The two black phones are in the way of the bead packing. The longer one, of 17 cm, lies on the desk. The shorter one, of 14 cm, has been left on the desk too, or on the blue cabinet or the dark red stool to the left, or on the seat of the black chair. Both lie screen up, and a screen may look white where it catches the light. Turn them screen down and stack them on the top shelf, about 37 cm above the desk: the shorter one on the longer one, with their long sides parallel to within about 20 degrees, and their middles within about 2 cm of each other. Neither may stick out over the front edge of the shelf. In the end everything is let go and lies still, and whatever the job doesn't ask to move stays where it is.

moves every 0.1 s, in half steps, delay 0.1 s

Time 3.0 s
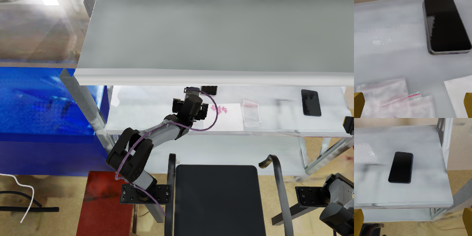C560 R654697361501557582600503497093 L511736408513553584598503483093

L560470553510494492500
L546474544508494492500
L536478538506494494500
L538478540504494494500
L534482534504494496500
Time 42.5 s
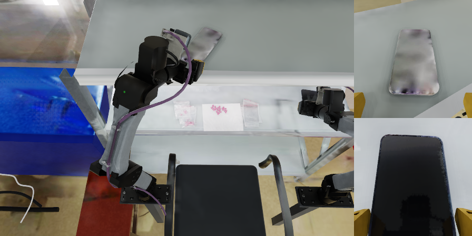C560 R643747405509571570599501486078 L503644386546538580587499450093

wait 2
R500486498
R500470498
R494452498502496496490
R488438497508492494490
R472432493521482489490
R456430490531470483490
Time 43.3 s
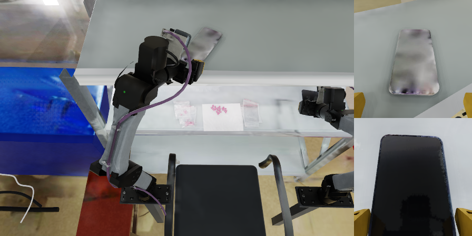C560 R643744404508572569599500488078 L503644386546538580587499450093

R447440485537464478490
R445458479537462474490
R447464477539462474490
R447454481545462474490
R449440482549462474490
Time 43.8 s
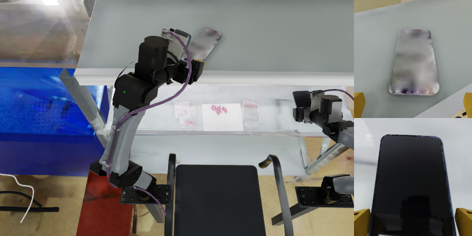C560 R633741398499563578599490509078 L503644386546538580587499450093

R445432481553462474490
R445426479553462476490
R445426473553462476490
R445422471553464478490 L503498478500502496500
R443422467553462478490 L506496456500502492500
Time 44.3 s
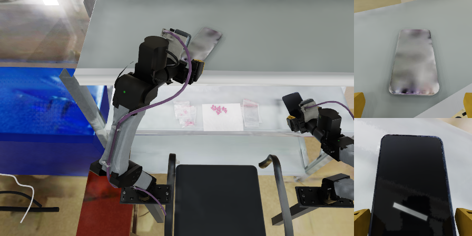C560 R620736390483545588590472532078 L503644386546538580587499450093

R445424467549464480490 L507494428499504482500
R451428468545468482490 L504482406497506470500
R457436472541472486490 L498476414498502464500
R453438468541470486490 L500480420494502456500
R448438462543468486490 L505492426488504451500
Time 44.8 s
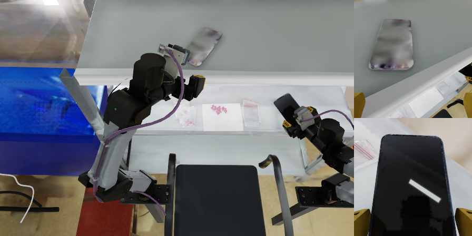C560 R611728383468531590578455543078 L504645369557535575582488444093

R440432453547464486490 L513512435480508449500
R438428451549462486490 L519518439478510447500
R440428451549462486490 L528530449474512449500
R442430451549462486490 L540538454470514449500
R458444464538472492490 L533516472478510459500
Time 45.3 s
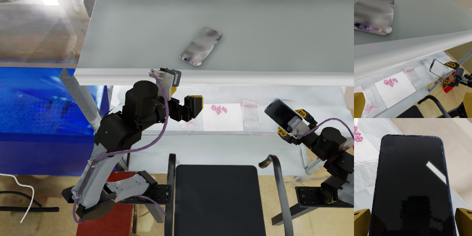C560 R601722375452520585562440550078 L505654358567532567574464443093

R456448462538472494490 L539518480478510459500
R452448460538470494490 L545522484476512459500
R456448462536472496490 L541528484478512465500
R454444458538470496490 L547528482476514463500
R452440454542468498490 L551524482476514459500
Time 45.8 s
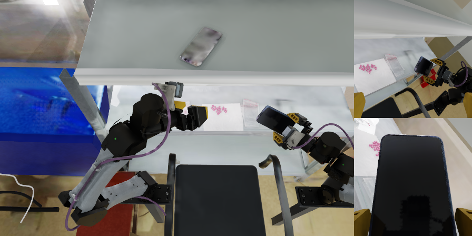C560 R592719368439515578546427551078 L511666355575531559564443448093

R456442458538470500490 L545518484480514463500
R452440454540468500490 L549518482478514461500
R448440450542466498490 L555514483476514455500
R456444456538472502490 L545506482482512463500
R452440454540470502490 L547508482478514461500
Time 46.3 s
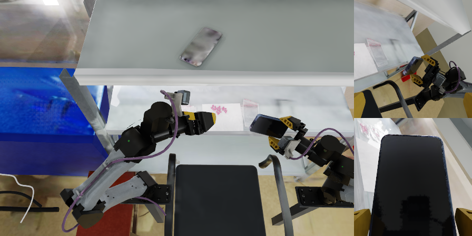C560 R584716361426509567531417546078 L520679354583528549551426456093

R448438450542468500490 L551504480476516455500
R437434439546462498490 L557522477470518453500
R433426433550458498490 L561526471466520452500
R431414433552458500490 L560514469466520450500
R431402433554458505490 L556506467466522448500
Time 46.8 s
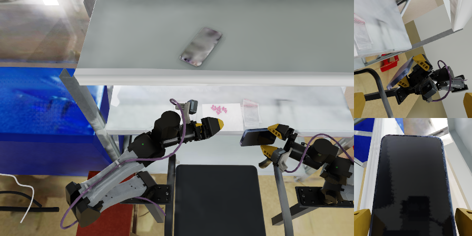C560 R573717351415512551510408538078 L529692352590522538535411469093

R435396437552460508490 L552502468466520450500
R445404443548464510490 L545498470470520457500
R454414450542470510490 L537488470474518461500
R470424463533478514490 L525478477483512469500
R474426467529480515490 L519476477485512473500
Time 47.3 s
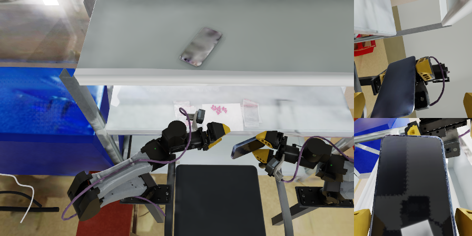C560 R562712342406511533496402520078 L537700348596511526515402487093

R477428471525482515490 L517480479487510475500
R475428469523482515490 L519492481487512481500
R477426469523484517490 L517500481487510485500
R479432473521484517490 L515496483489510485500
R481436475519486515490 L515494481489510485500
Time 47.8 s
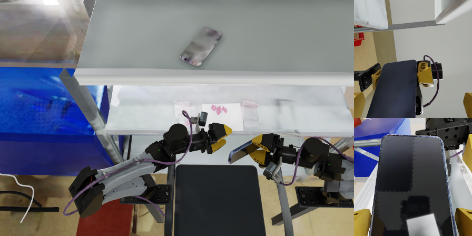C560 R558710339404511527492401511078 L540701346597505522507400494093

R481436475519486515490 L515498483489510485500
R481432475517486517490 L515498481491510488500
R487436477515488517490 L511494482492508490500
R491442484513490517490 L507488484496506490500
R495444484511492517490 L505486486498506492500
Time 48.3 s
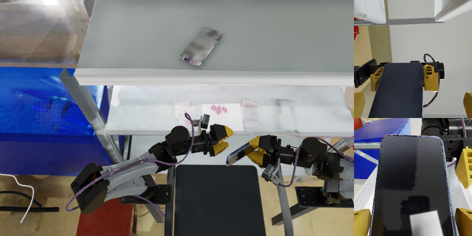C560 R556709337403511524490401506078 L541703345598503520503400499093

R495444486509492516490 L505490488498504492500
R495444486509492518490 L505492488496504494500
R497444486509492518490 L505492488496504494500
R497450488507494516490 L502494492
R498460492505496514490 L502496496
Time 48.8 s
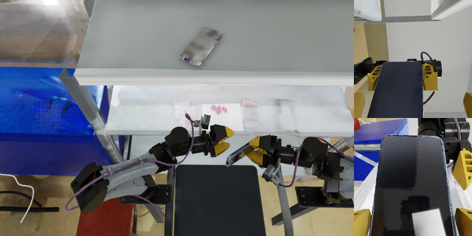C560 R555706335403508521493400504078 L542701344598500518500400500093

R500470496506498510490
R502482498504498506490
R504492500
R504496500
R504498502
